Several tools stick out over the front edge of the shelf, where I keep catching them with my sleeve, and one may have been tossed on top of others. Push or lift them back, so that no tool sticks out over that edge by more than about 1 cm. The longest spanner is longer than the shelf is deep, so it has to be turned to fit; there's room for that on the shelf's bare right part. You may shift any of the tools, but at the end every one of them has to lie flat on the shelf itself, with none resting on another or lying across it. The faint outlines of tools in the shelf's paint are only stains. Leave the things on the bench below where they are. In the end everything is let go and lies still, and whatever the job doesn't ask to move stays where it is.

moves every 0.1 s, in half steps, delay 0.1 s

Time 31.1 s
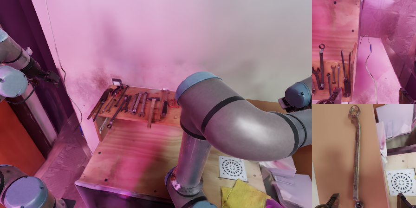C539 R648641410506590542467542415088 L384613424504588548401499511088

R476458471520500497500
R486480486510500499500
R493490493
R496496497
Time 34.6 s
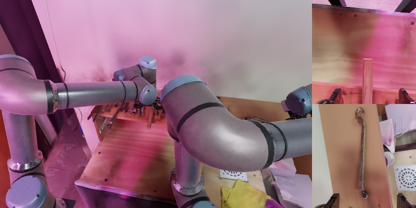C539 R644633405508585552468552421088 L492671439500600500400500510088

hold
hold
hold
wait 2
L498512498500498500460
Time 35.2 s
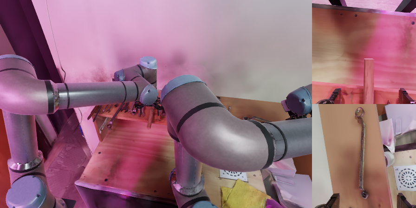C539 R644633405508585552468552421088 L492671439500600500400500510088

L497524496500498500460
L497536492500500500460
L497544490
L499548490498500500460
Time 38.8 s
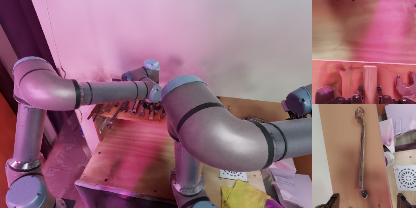C539 R644633405508585552467552421088 L495682455500600498401500514022

L498474502500500500508
L498448502500500500508
L498440500498500500506
L498440500
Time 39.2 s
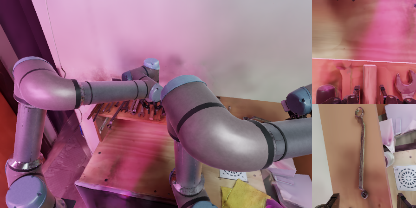C539 R644633405508585552467552421088 L495681455499600498401500514031

L498456498
L498472498
L498482498
L498490498
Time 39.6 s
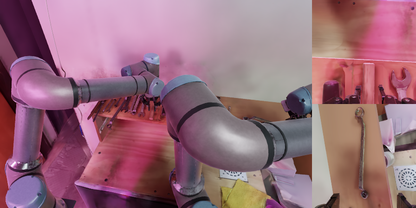C539 R644633405508585552467552421088 L495675455499600498401500514029

L500494498
L500496498
hold
hold
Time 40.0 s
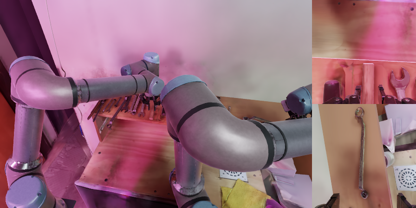C539 R644633405508585552467552421088 L495674455499600498401500514029

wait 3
L476500501
L411498498502504500500
L323498490502506500500
L240502470504508499500
L274502472504506499500
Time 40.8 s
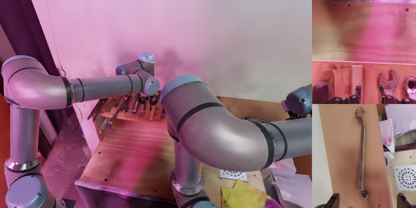C539 R644633405508585552467552421088 L486674454500600498401500516029

L245512452504506499500
L256520438504506499500
L286522438502506500500
L344518452
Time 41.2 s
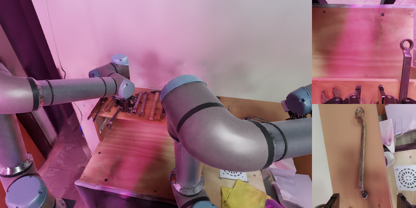C539 R644633405508585552467552421088 L455674450500600499402500518029

L403514469
L449508483
L475504491
L490502497
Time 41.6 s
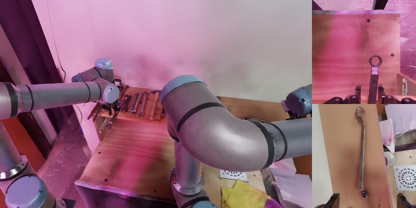C539 R644633405508585552467552421088 L441676445500600500402500520029

L494502499
hold
hold
hold
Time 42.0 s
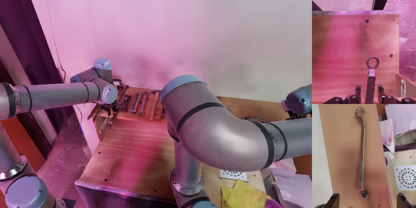C539 R644633405508585552467552421088 L439676444500600500402500520029

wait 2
L500510498500504500500
L497522494500510500500
L493532491500514500500
L490542487500518500500
L492544489500514500500
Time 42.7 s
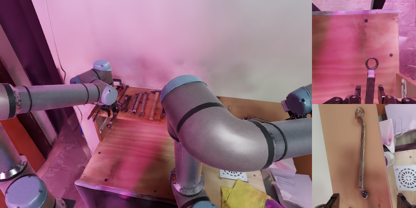C539 R644633405508585552467552421088 L439678444500600500403500523029

L495542491500510500500
L497534494500506500500
L499526496
L500516498500502500471
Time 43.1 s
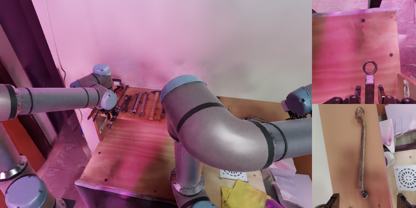C539 R644633405508585552467552421088 L438683443500600500404500528029

L500508498500502500471
L500502498500500500471
L500500498
L500480500490500503481
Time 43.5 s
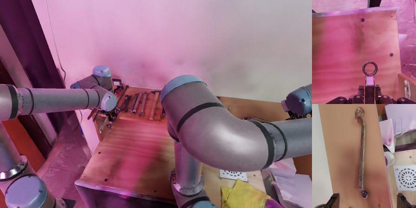C539 R644633405508585552467552421088 L438684443500600500404500528017

L500462502483500506485
L504464514482500504485
L507472525486498504485
L509484535490498503490
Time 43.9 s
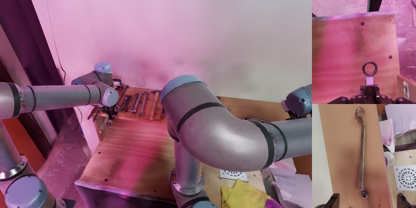C539 R644633405508585552467552421088 L438681443499600496404500528015

L510492541494496501490
L510496545
L510500547498496500490
L510500547
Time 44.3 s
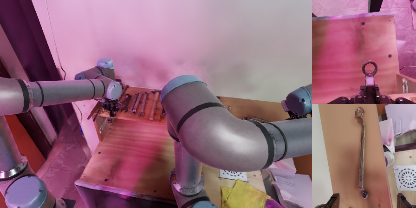C539 R644633405508585552467552421088 L439679448498600493404500527016

L509500537
L509502537500496500490
L509502537
L510502541500494500490
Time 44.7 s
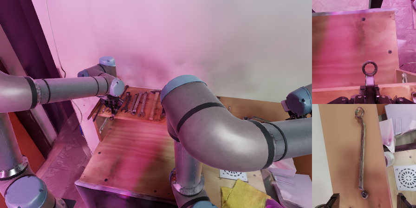C539 R644633405508585552467552421088 L441679453498600493403500526016

L510502543
L510500545
L510500543
L510500541500496500490
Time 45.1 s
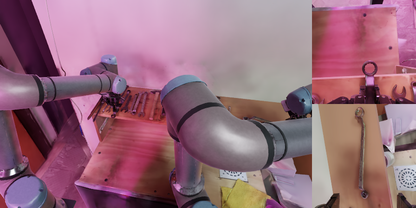C539 R644633405508585552467552421088 L442680458498600493403500524016

L509502537
L506502527
L505502526
L505504522
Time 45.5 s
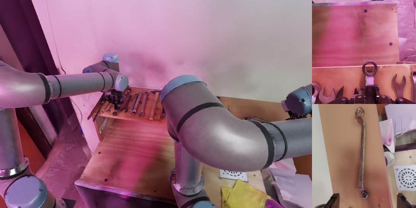C539 R644633405508585552467552421088 L443680463499600493403500523016

L505504520
L504504516
L502504512
L501502506498500500514
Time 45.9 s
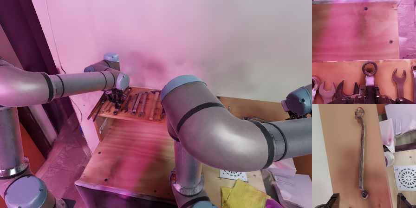C539 R644633405508585552467552421088 L444680465499600493402500522016

L501500504498500500506
L500484502498500500506
L500466500498500500506
L500460500
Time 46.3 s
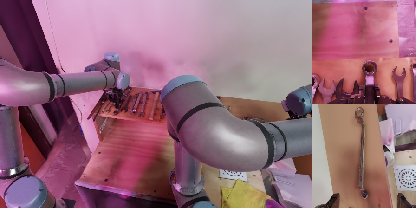C539 R644633405508585552467552421088 L444679466499600493402500522021

L500458498500500500495
L500466498
L500478498
L500486498
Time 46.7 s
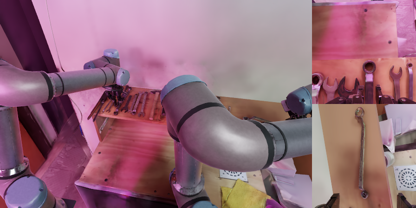C539 R644633405508585552467552421088 L444675466498600492402500522021

L500492500
L500496500
hold
hold
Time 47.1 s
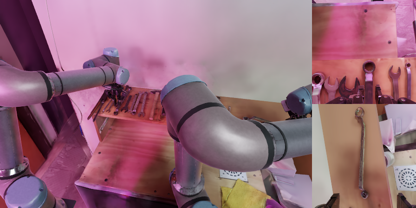C539 R644633405508585552467552421088 L443674466499600493402500522020

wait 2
L483502494500498500500
L438502476504492499500
L380506452508486499500
L333510426512480498500
L315516412514478498500
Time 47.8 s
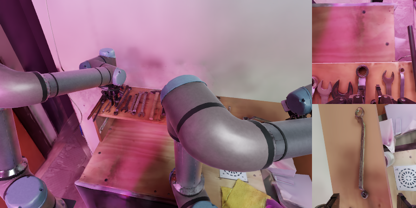C539 R644633405508585552467552421088 L437674463499600494402500520020

L337518417512482498500
L383516437510486499500
L428512459506492499500
L461508477
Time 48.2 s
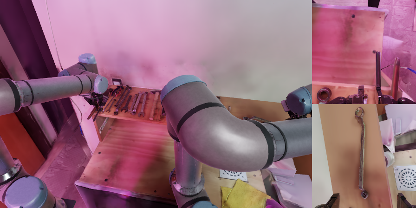C539 R644633405508585552467552421088 L418675454500600499401500512020

L481504491
L491502495
L496502499
hold
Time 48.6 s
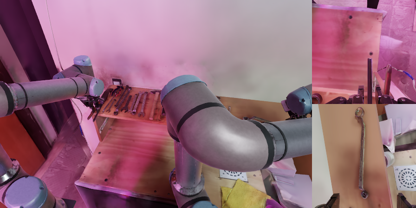C539 R644633405508585552467552421088 L415676452500600500401500511020

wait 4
L502510498
L499522494
L499534490
L499534490
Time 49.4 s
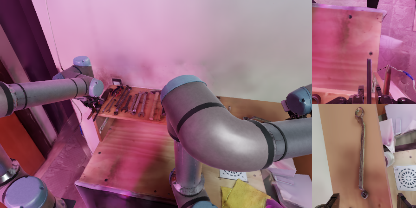C539 R644633405508585552467552421088 L414677452500600500401500511020

L501536492
L501536494
L501530496
L502524498
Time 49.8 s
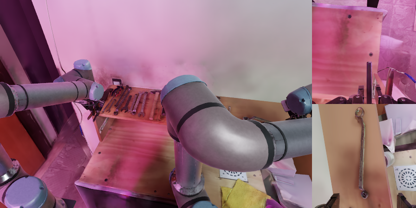C539 R644633405508585552467552421088 L414681451500600500401500511020

L502514498500500500480
L502506498500500500480
L500502498500500500480
L500498500
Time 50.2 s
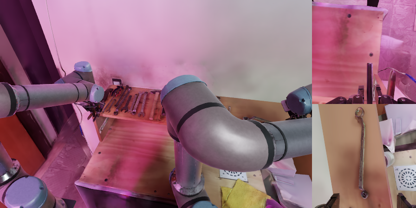C539 R644633405508585552467552421088 L414683451500600500401500511016

L500494502498500500489
L501488504496500501491
L502488516496502501491
L505492526496502501491
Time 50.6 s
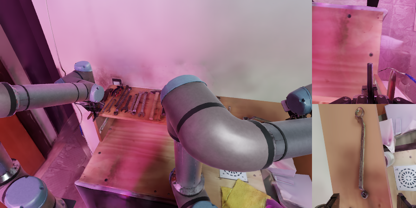C539 R644633405508585552467552421088 L414682451500600500401500511010

L507496535
L508498541
L506500546
L505500536
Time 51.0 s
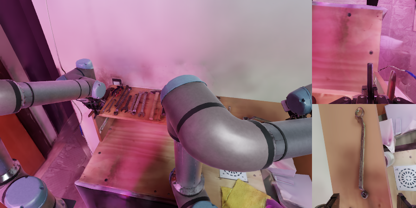C539 R644633405508585552467552421088 L415682455500600499401500511010

L505502538
L505502538
L506502542
L506502546
